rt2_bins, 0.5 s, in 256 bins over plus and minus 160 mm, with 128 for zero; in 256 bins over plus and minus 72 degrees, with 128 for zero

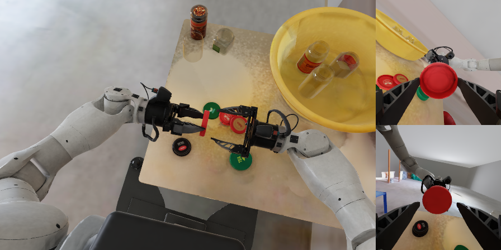R 355 -45 170, 0 100 0, 98 0 18, 82. L 353 8 170, 1 -100 -1, -74 -1 67, 73. Camera 103 -9 860, 32 7 -94, 22 -98 0

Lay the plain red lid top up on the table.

0 128 144 127 128 128 129 1 128 128 128 128 128 128 63
